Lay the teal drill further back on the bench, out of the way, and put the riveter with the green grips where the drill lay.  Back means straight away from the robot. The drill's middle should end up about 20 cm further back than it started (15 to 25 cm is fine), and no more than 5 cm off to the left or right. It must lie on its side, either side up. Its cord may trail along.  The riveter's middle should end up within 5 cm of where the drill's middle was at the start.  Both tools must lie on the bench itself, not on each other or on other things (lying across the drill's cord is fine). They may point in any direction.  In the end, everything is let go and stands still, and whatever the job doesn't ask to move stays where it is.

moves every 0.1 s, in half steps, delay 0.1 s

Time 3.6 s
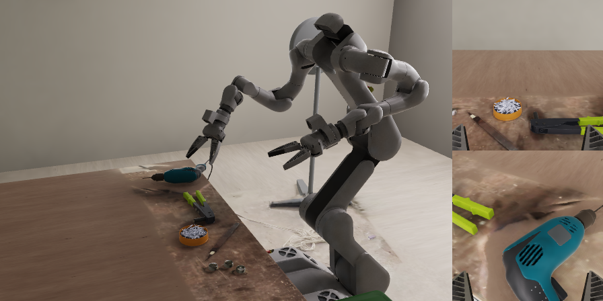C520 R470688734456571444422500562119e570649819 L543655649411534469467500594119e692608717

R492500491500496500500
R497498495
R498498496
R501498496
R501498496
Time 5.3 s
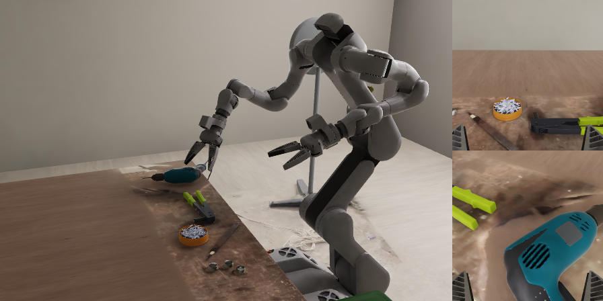C520 R468695730460573445420501559119e565648818 L543655649411534469467500594119e692608717

R476538486e487498497
R482532488e487496500
R482526493
R487518494
R488514496
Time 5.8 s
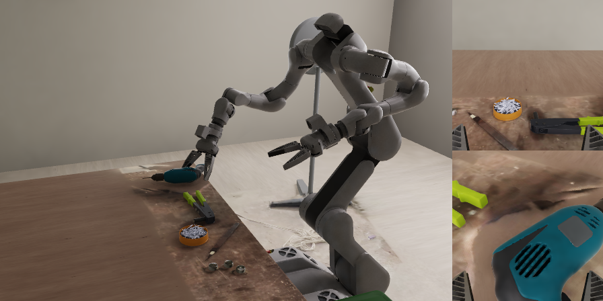C520 R464704727460573445420501560119e563648817 L543655649411534469467500594119e692608717

R490506500502500501460
R493500502502500501460
R496498502502500501460
R496498502500500500460
R497498500500500500460
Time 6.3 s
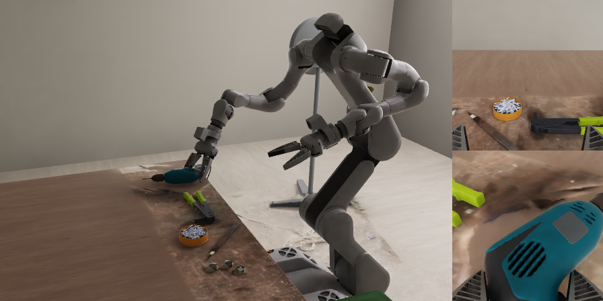C520 R463705726460574445420501560087e562648816 L543655649411534469467500594119e692608717

R497498500500502500460
R496486502
R498472503
R493450499
R484434495500500503460
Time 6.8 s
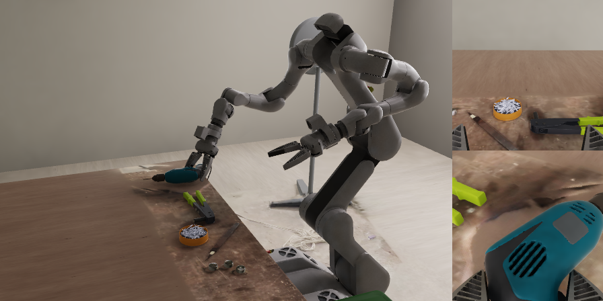C520 R464703727461575446420502560085e561648816 L543655649411534469467500594119e692608717

R477434494499500504460e465486503
R475444496498500506460e468484505
R478464503499502504460
R482478503499502504460
R489486501500502503460
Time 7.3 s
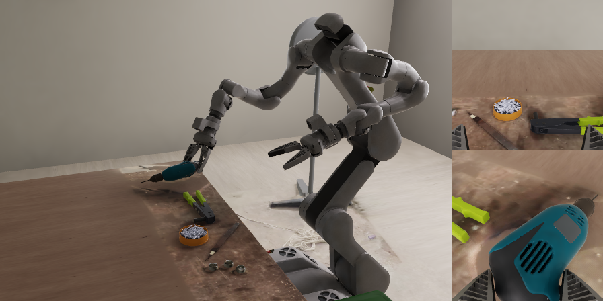C520 R462694726461575446420501559072e556646816 L543655649411534469467500594119e692608717

R487486500499502504460
R488486498498502503460
R488486498
R488486498
R491488498
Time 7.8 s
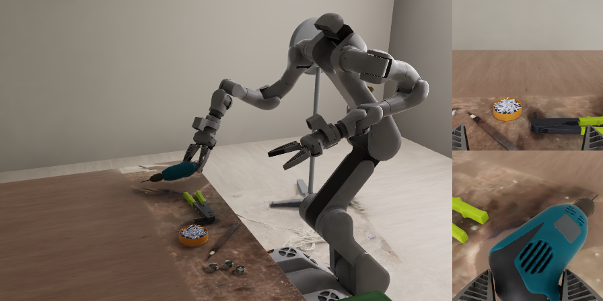C520 R462694726461575446420501560072e555646815 L543655649411534469467500594119e692608717

R491488498
R477486494
R463484489
R441478478
R423474472
R438472481499500507490e453478491
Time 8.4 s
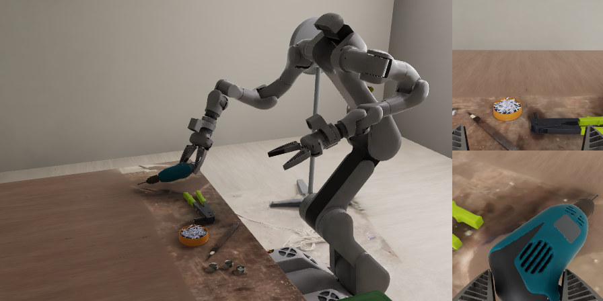C520 R457695724462575446420503560072e551644813 L543655649411534469467500594119e692608717

R434468480499500507490e452474493
R425472476
R410464475497502508490
R410462472497502508490
R412466469496502505490
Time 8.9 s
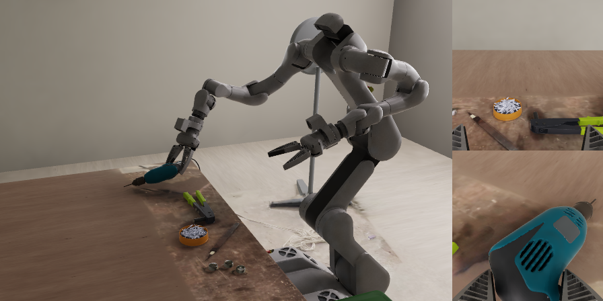C520 R443693719462576447420501560072e539639808 L543655649411534469467500594119e692608717

R423466472496502505490
R417464470497500508490
R417470467498500506490e452460461
R436470475498500506490
R436472477495500506490
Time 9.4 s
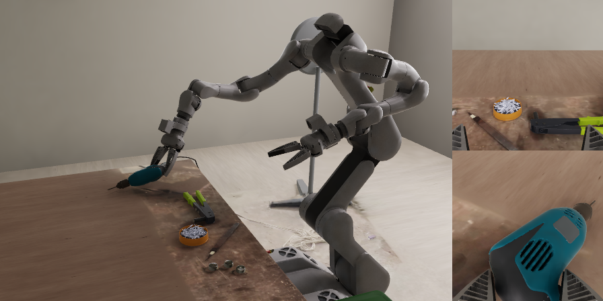C520 R427693714462576447420501560071e528632799 L543655649411534469467500594119e692608717

R443492475496500505490
R454492481
R464494481
R472504483
R477510487
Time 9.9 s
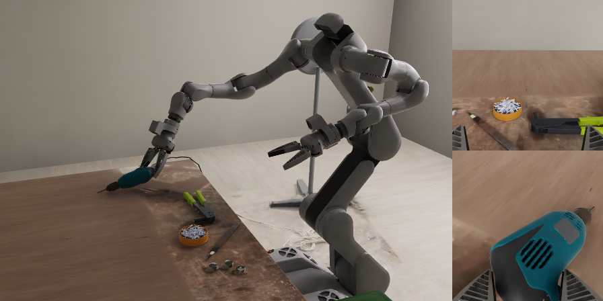C520 R418694711461575447420501560071e524628793 L543655649411534469467500594119e692608717

R485502490
R491502493
R492504494
R494506495
R495506493
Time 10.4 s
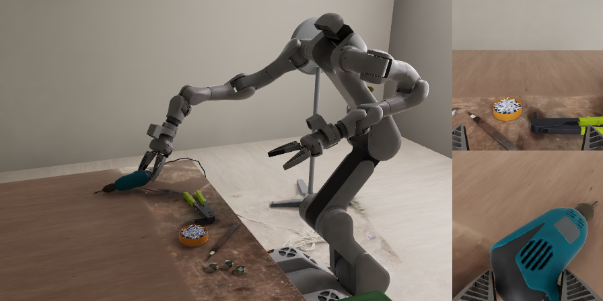C520 R416697710460574446420501560070e524627790 L543655649411534469467500594119e692608717

R497506495
R498508496
R500510497
R501512498
R503510500500500500540
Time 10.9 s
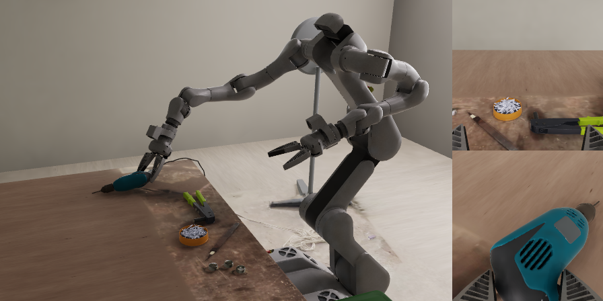C520 R415698709459573445420500560070e524628789 L543655649411534469467500594119e692608717

R504510501501500498540
R503508502501500498540
R502504501500500500519
R500500500502500501510
hold
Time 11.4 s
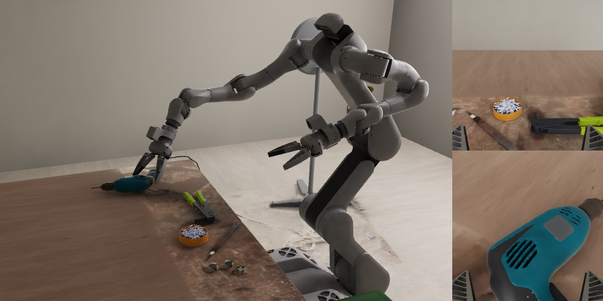C520 R415699709460573445420501560117e524628789 L543655649411534469467500594119e692608717

R500504503
R501506506
R502506504
R500504503
R502506504
R501506506
R501506506
R502506504
R502506504
R502506504
R502506504
R502506504
R499506504
R500502503
hold
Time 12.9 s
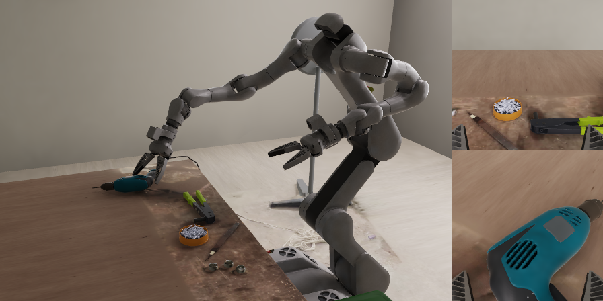C520 R415699709459574446420500560119e524628789 L543655649411534469467500594119e692608717

hold
hold
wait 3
R504486508
R509472515
R524448524500498500500
